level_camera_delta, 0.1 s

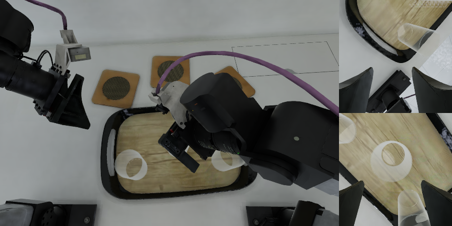R 45 416 115, -46 82 33, 58 0 81, 86. L -208 382 156, 56 83 1, 70 -47 -54, 58. Camera 576, -1 92 40, 100 1 0

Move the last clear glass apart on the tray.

R498504501500500500501 L498504504499500500499
